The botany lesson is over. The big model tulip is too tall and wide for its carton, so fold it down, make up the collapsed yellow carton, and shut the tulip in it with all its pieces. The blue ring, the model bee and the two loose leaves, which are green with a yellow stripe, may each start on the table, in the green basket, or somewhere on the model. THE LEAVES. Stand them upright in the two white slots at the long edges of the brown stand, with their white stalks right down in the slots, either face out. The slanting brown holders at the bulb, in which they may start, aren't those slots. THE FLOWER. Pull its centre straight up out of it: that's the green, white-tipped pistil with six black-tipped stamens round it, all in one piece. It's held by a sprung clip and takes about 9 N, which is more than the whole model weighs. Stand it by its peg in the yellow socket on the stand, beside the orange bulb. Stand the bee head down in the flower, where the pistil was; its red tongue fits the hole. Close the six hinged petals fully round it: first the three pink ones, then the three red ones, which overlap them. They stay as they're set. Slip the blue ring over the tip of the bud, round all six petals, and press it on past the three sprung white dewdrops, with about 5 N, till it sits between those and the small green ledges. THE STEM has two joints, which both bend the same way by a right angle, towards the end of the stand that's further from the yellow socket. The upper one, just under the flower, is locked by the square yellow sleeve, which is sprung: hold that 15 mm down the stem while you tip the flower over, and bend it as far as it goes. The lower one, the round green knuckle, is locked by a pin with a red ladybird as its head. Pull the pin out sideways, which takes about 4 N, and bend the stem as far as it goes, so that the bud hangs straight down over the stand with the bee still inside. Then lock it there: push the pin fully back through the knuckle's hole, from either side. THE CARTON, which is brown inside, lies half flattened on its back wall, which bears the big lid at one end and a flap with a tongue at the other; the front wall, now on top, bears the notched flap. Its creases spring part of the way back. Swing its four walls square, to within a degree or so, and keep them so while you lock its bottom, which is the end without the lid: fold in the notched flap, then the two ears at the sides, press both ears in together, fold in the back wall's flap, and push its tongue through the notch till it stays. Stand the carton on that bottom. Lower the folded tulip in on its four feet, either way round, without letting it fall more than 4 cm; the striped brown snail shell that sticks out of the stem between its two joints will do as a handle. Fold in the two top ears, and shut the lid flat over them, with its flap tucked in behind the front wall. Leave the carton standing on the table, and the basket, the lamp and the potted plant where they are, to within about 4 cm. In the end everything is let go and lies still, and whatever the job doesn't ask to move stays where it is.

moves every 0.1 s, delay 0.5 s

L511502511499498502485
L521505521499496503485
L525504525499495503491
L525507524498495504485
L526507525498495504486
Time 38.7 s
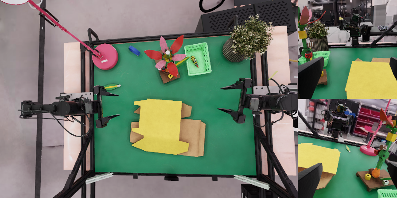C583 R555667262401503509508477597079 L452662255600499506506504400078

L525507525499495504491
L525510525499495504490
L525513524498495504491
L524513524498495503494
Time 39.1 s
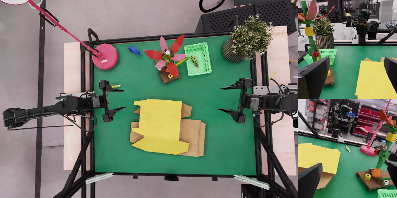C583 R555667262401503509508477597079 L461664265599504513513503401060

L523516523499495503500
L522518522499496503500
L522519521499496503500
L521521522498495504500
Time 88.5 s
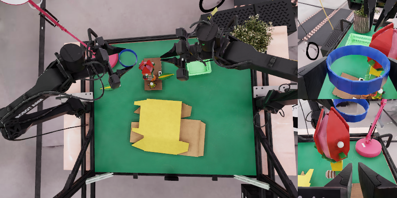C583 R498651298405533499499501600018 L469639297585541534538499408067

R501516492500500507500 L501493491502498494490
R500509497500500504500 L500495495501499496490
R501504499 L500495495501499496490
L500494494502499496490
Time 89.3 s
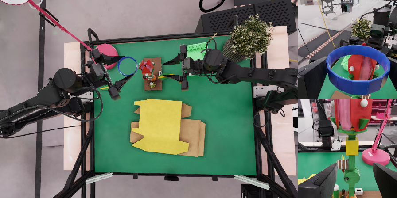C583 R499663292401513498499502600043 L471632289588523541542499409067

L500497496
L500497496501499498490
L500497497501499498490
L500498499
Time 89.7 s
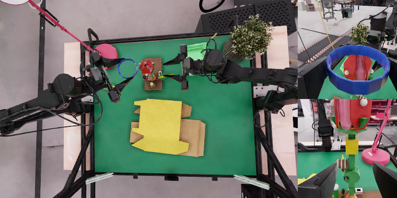C583 R499663292401513498499502600043 L471630287589518543543500410067

hold
hold
hold
hold
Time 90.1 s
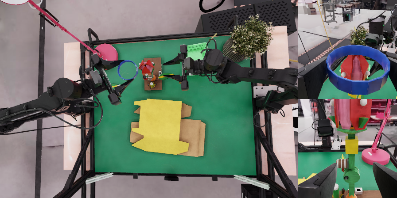C583 R499663292401513498499502600043 L471629285589515544544500410067

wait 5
L514501506
L527501512
L534502514499501499490
L533502514
L521511509
L509517503
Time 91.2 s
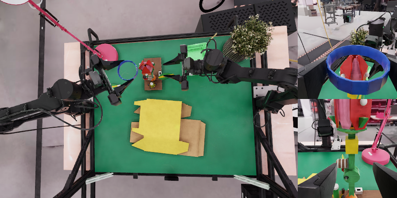C583 R499663292401513498499502600043 L473629286588515544545500411067

L502522500
L501522500
L501521500
L500518499
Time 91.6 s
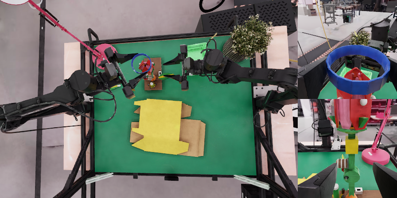C583 R499663292401513498499502600043 L485632292589515544545499410067

L500511499
L500508499
L500509500
L500507500
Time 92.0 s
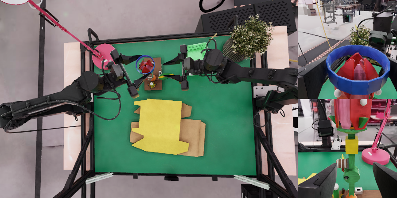C583 R499663292401513498499502600043 L485640292589515544544499410067

L500506500
L500507501
L500508500
L500506500
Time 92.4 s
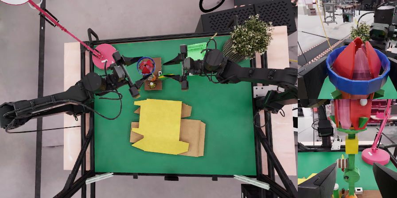C583 R499663292401513498499502600043 L485644292589515544544499410067

L500505499
L500505500
L500506499
L500506500
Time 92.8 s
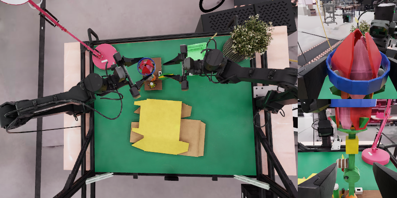C583 R499663292401513498499502600043 L485646292589514544544499410067

L500504499
hold
hold
hold
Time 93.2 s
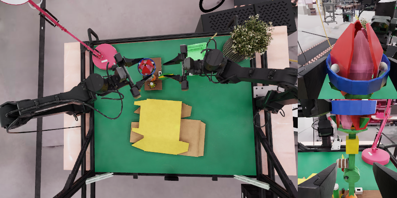C583 R499663292401513498499502600043 L485648292589515544544499410067

hold
L500502500
hold
hold
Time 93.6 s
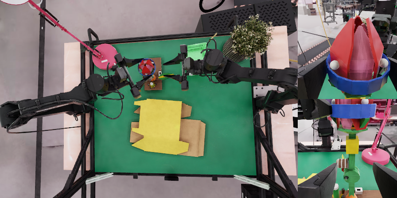C583 R499663292401513498499502600043 L485648292589514544544499410067

hold
L500501500500500500514
L500501500500500500512
L500501500500500500510
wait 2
L500498500
hold
L487497494
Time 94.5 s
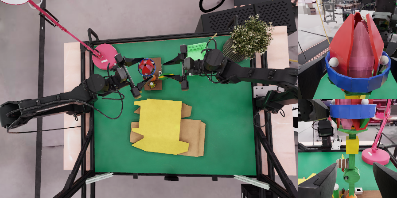C583 R499663292401513498499502600043 L485649292589515544544499410077

L474496488
L470501484501505499476
L472504484501508498476
L482504489500507498484
L490506490501510497479
L492510489502514496481
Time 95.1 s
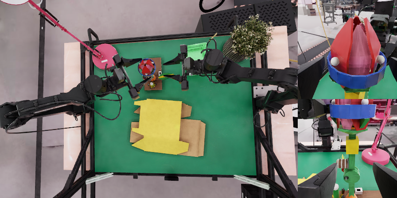C583 R499663292401513498499502600043 L479648289589514543543499410073

L495507492502510497489
L495506493501509497481
L495506493501510496481
L495507492501511497488
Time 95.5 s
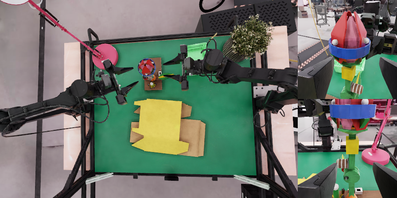C583 R499663292401513498499502600043 L473649285593511534535498406047

L497504495501506498500
L497503497501505499482
L497504497501505499482
L498504496500506498492
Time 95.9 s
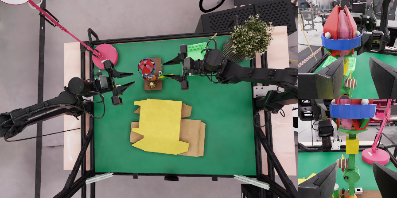C583 R499663292401513498499502600043 L470651281598505519519498402019

L498504496500505498500
L497504497501504498500
L497505496501505499500
L498503497500504499500
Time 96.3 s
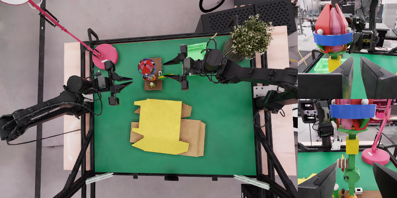C583 R499663292401513498499502600043 L469652279599502510510498401000

L499502498
L500501500
hold
hold
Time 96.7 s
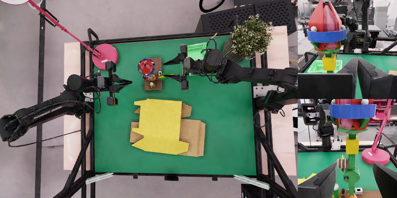C583 R499663292401513498499502600043 L468654278600499504504499400000

hold
hold
hold
hold
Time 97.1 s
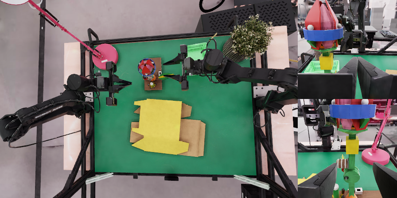C583 R499663292401513498499502600043 L468654277600498502502499400000

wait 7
R484502499500500501500
R470503500
R476502499
R479502500
R476503501
R481502500
R491500500
R497500501500501500460
R499500500500501500460
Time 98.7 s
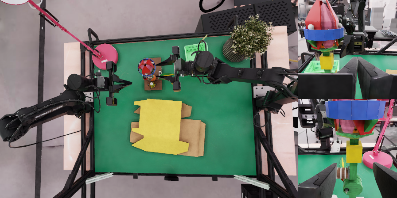C583 R488664292401512498499501600043 L468654277600498502502499400000

R500500500500500500469
R500501500500500500479
R500500500500500500479
R500501500500500500479
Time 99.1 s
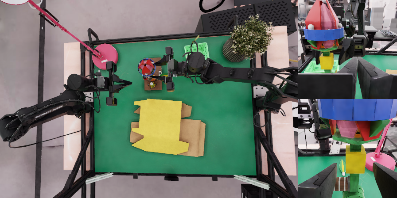C583 R484665292401512499499501600026 L468654277600498502502499400000

hold
hold
hold
hold
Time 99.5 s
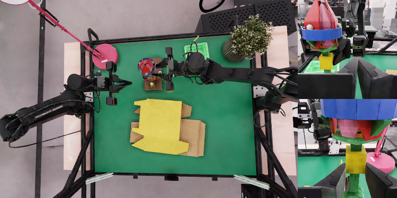C583 R484665292401512499499501600022 L469654277600498502502499400000

R500503500 L513493499
R499507499 L527486499
R500507500 L526486500
R500508500 L526487500
R500509500 L530486500
R499509499 L526486499
R499505499 L514493506
L507498513
L503495519
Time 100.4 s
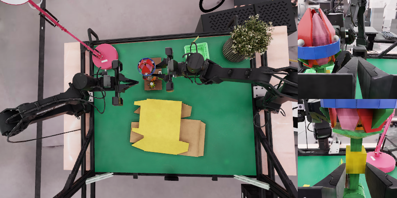C583 R484667292401512499499501600022 L478649277600499502502499400000

L500492521
L499493524
L500496525
L501501525
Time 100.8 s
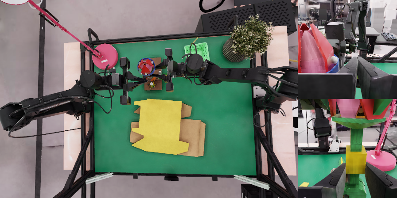C583 R484669292401512499499501600022 L485646281600499502502499400000

L501504524
L501509523
L500512522
L500514517
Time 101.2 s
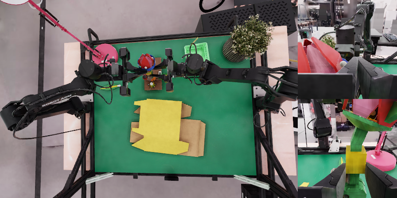C583 R484669292401512499499501600022 L485644290600499502502499400000

L501513513
L501512509
L500513509
L500508504
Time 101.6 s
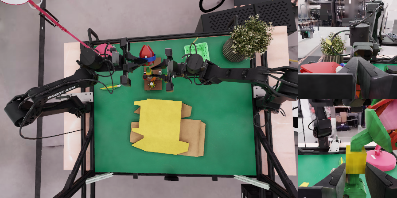C583 R484669292401512499499501600022 L485646299600498502502499400000

L500503501
L485501500499500500514
L470498499499500501505
L465496500
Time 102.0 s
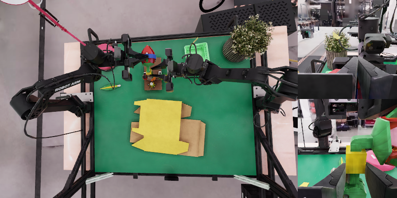C583 R484669292401512499499501600022 L485651303600498502502499400000

L476510493500500505508
L485526485500500508513
L490530484500500509509
L493530485500500509516
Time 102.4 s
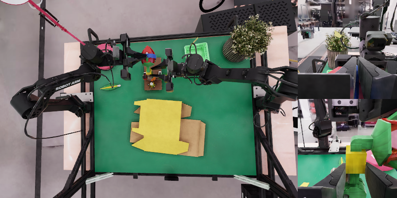C583 R484669292401512499499502600022 L478650303600498502502498400004

L495532485500500510516
L496531485500500510510
L497520490500500506500
L498516492500500505515
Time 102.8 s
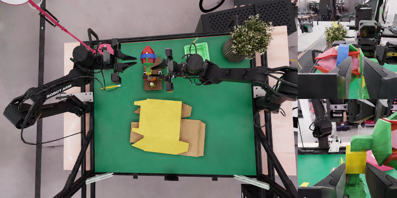C583 R484669292401512499499502600022 L472659298600508502502498400016

L498516493500500505515
L498516492500500505510
L499512494500500503500
L499510495500500503500
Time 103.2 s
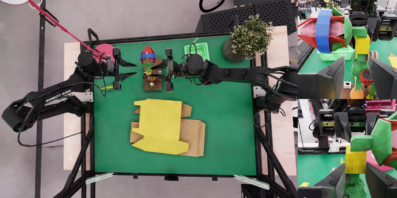C583 R484669292401512499499502600022 L470668293598518502502498400028

L499509496
L499508497500500502500
L499506497
L499505498500500502500
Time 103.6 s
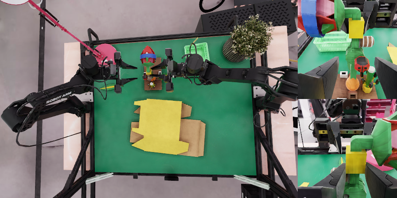C583 R484669292401512499499502600022 L470674290597524501502498400042

L499506498
L499505497500500502500
L499504498
L500503498
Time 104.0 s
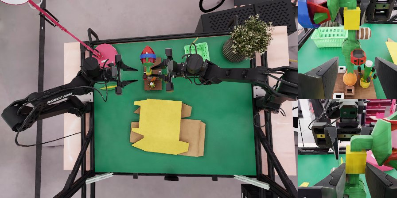C583 R484669292401512499499502600022 L470676289597526501502498400042

hold
hold
hold
hold
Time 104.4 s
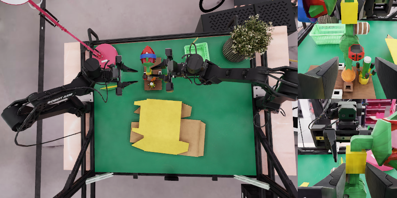C583 R484669292401512499499502600022 L469678288596528501502498400042

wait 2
L509503500501500501500
L519505500501501502500
L523504501
L521505500
L514504501
L508502501
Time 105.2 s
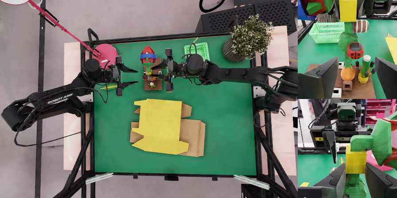C583 R484669292401512499499502600022 L472679288596529501501499400042

L503501501500500500460
L501500500500500500460
L501499500501500499469
L500500500500500500476
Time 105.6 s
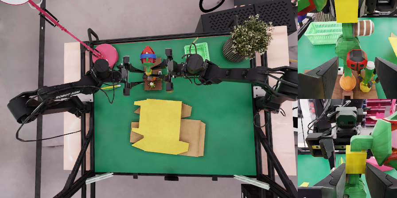C583 R484669292401512499499502600022 L478681288595530501501499400042

L500500500500500500476
L501499500500500500476
hold
hold
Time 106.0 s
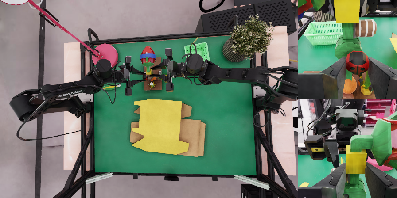C583 R484669292401512499499502600022 L479681288595530501501500400023

hold
hold
L496500500
L492500500
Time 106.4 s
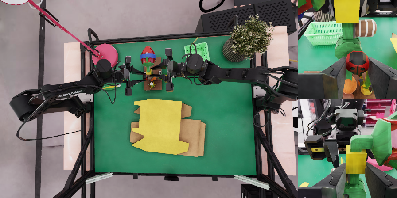C583 R484669292401512499499502600022 L479681288595530501501500400023

L489501500
L489500500
L489501500
L489500501
L492501501
L497501500
R500500504492500500490
R500501506484499500490
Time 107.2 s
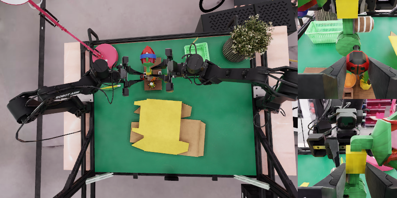C583 R484669292401512499499502600022 L475681288595530501501499400023

R500500509479499501490
R501501508479499500490
R501502508479499500490
R500503507480499500490
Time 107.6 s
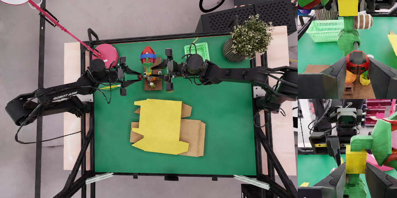C583 R484669292401512499499503600022 L473681288595530501501499400023

R500504508480499500490
R500505507479499500490
R500505507479499500490
R500506506479499500490
